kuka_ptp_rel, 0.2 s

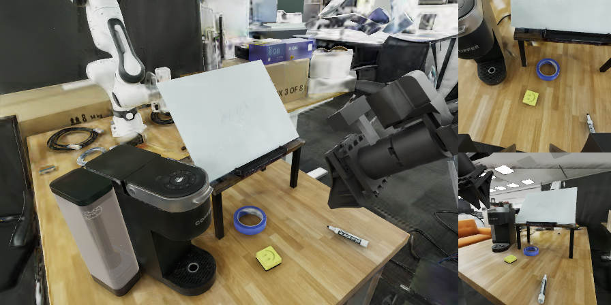R joints -5 74 72 -42 -2 -2, 338 -26 296, 71 -3 -70, -4 -100 1, 42. Camera 221 394 634, 59 -63 -51, -74 -67 -4

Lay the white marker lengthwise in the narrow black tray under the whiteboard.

PTP_REL {A1 -3.63, A2 3.68, A3 0.46, A4 -0.93, A5 -1.88, A6 -3.51}
GRIP(42.4)
